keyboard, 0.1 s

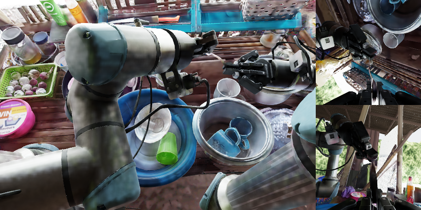R 184 429 335, -99 -10 7, 8 -11 99, 11. L 104 349 332, 63 55 54, -72 68 14, 12. Camera 768, -3 89 46, 100 3 0

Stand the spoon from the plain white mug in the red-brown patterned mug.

R> x11 L> f1 x12
